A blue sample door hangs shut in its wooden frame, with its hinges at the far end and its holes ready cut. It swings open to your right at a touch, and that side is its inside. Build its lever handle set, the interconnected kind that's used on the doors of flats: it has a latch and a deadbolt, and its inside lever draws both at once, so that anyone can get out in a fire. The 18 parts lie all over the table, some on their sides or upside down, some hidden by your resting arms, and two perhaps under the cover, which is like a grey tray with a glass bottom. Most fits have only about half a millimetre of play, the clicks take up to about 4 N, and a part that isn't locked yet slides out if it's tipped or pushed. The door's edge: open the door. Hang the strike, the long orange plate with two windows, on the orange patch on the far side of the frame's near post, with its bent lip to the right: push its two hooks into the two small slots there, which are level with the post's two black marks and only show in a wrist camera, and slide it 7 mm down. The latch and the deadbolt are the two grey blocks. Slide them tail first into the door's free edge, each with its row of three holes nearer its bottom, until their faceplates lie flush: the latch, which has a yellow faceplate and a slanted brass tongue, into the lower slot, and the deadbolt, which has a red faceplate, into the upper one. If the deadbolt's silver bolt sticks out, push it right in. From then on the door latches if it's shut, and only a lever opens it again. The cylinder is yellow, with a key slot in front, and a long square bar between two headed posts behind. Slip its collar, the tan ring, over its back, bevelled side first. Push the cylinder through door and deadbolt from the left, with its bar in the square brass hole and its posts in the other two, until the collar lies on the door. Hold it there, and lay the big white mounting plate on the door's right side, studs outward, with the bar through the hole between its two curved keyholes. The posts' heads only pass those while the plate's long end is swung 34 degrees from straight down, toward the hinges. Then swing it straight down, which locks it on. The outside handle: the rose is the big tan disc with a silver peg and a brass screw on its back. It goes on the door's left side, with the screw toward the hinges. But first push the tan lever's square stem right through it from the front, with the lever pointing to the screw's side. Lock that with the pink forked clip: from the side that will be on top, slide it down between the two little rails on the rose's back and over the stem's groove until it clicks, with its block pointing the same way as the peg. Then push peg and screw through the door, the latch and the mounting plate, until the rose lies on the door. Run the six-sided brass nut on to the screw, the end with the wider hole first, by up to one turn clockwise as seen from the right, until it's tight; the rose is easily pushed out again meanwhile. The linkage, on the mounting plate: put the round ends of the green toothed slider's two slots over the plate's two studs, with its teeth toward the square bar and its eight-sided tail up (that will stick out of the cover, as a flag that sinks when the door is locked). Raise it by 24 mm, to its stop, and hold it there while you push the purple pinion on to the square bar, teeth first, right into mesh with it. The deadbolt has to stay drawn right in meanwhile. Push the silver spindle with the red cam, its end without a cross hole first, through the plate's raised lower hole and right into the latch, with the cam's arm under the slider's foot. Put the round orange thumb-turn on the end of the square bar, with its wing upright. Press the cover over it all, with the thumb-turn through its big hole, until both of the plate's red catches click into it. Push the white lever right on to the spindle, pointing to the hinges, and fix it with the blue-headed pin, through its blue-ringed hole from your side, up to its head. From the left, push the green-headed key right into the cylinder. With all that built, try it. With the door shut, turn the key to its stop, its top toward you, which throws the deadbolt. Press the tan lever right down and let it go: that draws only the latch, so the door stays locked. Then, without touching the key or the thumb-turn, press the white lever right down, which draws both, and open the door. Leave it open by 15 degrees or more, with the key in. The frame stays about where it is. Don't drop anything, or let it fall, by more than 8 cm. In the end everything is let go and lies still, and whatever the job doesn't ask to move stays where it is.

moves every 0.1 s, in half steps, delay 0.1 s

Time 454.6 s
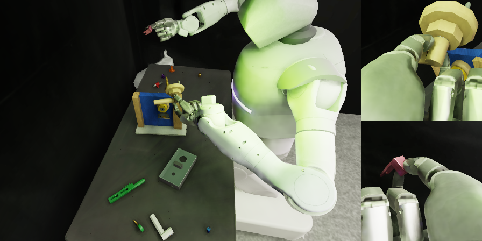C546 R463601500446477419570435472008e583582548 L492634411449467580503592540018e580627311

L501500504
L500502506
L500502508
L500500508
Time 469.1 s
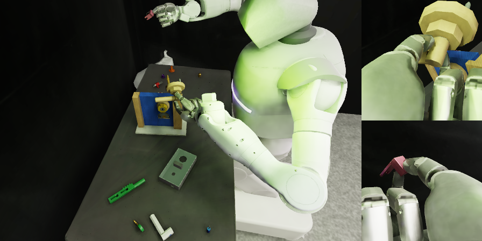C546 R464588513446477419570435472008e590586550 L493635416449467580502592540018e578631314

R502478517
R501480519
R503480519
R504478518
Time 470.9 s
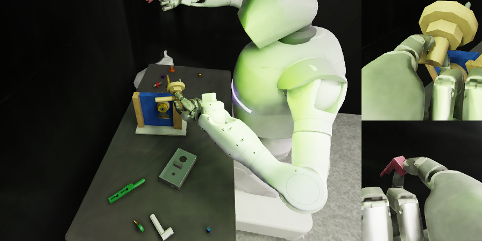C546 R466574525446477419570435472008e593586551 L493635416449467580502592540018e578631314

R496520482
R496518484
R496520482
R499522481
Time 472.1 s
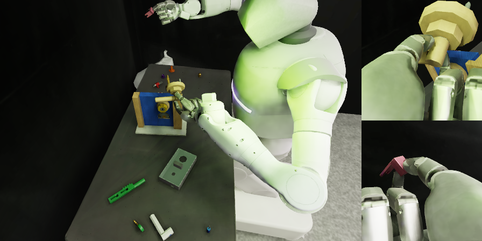C546 R465586513446477419570435472008e591586550 L493635416449467580502592540018e578631314

R497516487
R498520483
R497522481
R497522481
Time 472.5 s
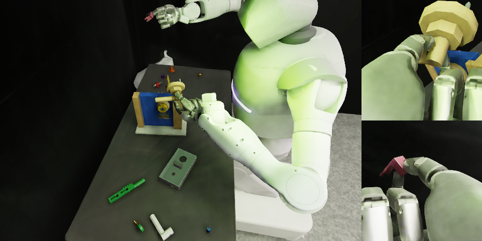C546 R464590510446477419570435472008e589586550 L493635416449467580502592540018e578631314

R497522481
R497516487
R497514487
R498518483
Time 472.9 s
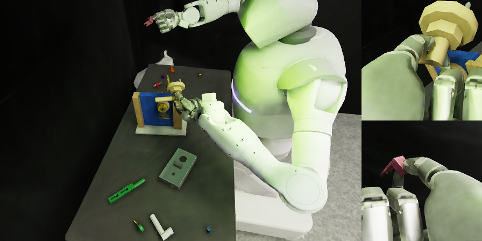C546 R464594507446477419570435472008e588586550 L493635416449467580502592540018e578631314

R497522479
R497520481
R497520481
R498516485
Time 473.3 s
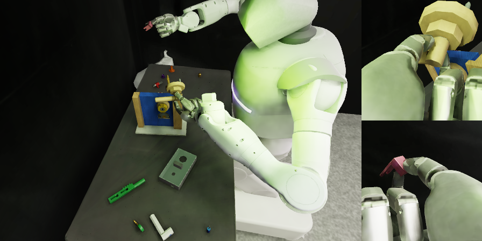C546 R463598503446477419570435472008e586585549 L493635416449467580502592540018e578631314

R498496491e499508502
R499478496e503508503
R501474498
R499472498
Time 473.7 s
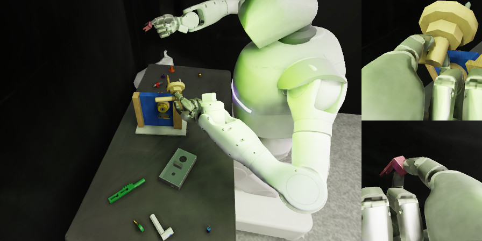C546 R463597501446477419570435472008e585586549 L493635416449467580502592540018e578631314

R499476498
R501476498
R501472498
R500474500
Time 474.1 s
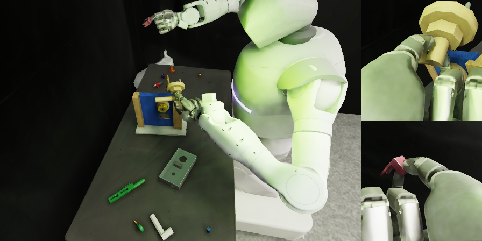C546 R463592500446477419570435472008e585585549 L493635416449467580502592540018e578631314

R499486502
R499496502
hold
hold
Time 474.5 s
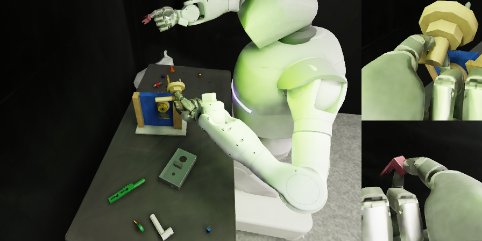C546 R462589500446477419570435472008e586585549 L493635416449467580502592540018e578631314

hold
R500512500
R500524500
R500526500
R500524500
R500526500
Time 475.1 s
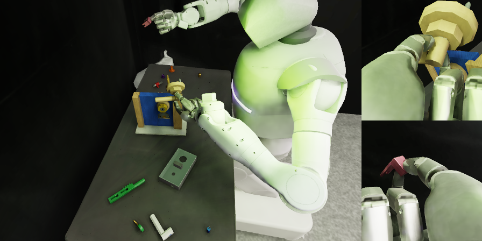C546 R463592501446476420570435472008e585585549 L493635416449467580502592540018e578631314

R502530501
R502530501
R500526500
R501506511
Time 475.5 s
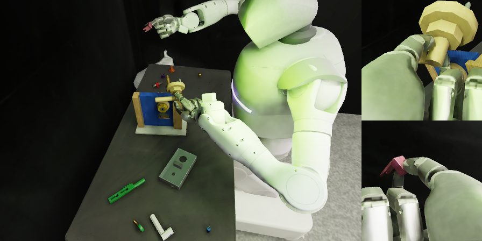C546 R463598501446476420570435472008e585586549 L493635416449467580502592540018e578631314

R503490519
R504484524
R504486524
R502486523
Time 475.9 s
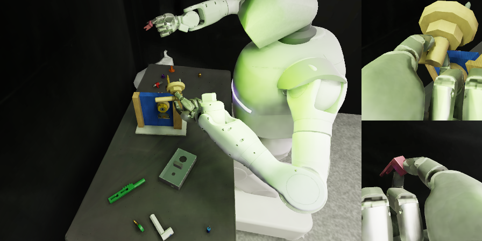C546 R463597505446477419570434472008e587587550 L493635416449467580502592540018e578631314

R503484521
R505482520
R505482522
R503482521
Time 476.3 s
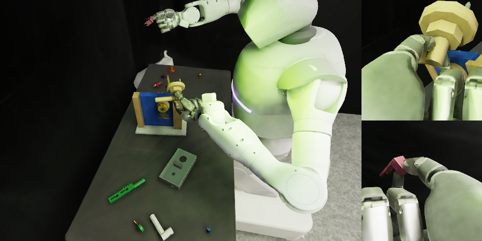C546 R464594509446477419570434472008e589587550 L493635416449467580502592540018e578631314

R502484517
R504484518
R503484519
R503486519
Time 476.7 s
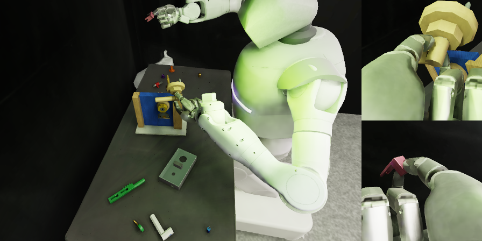C546 R465590513446477419570434472008e591588550 L493635416449467580502592540018e578631314

R502492509
hold
hold
hold
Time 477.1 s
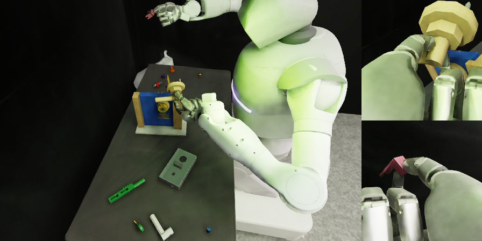C546 R465589515446476420570435472008e591588551 L493635416449467580502592540018e578631314

R498508491
R497516481
R497520479
R497520479
R495520478
